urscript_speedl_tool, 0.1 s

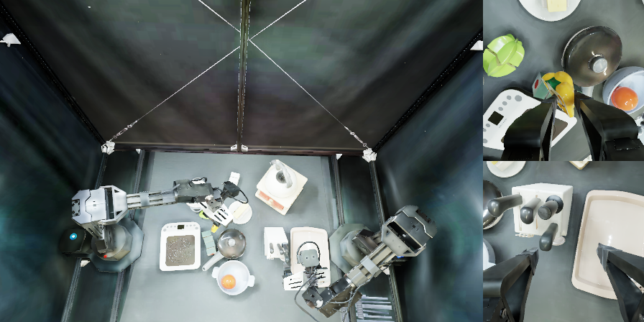R 210 1071 121, -16 76 63, 98 8 17, 63. L -63 1098 266, 12 98 -18, 72 -21 -66, 15. Camera 1225, 2 90 43, 100 -2 0

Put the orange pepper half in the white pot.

speedl(in_tool([0.000, 0.000, 0.000, 0.00, 0.00, 0.00]), a=5) # right
rq_move(0) # right
speedl(in_tool([0.032, -0.132, -0.050, -0.14, -0.05, 0.49]), a=5) # left
rq_move(255) # left
